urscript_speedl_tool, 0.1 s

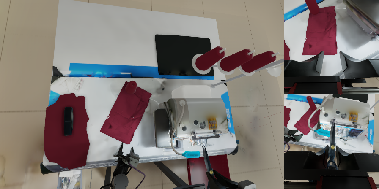R 394 526 -205, -14 54 83, 98 -2 19, 25. L 74 774 -132, 34 39 85, 90 11 -41, 56. Camera 852, 20 96 20, 98 -20 0

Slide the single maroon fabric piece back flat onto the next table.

speedl(in_tool([0.003, 0.014, -0.003, -0.05, -0.02, 0.00]), a=5) # right
rq_move(255) # right
speedl(in_tool([0.000, 0.000, 0.000, 0.00, 0.00, 0.00]), a=5) # left
rq_move(92) # left
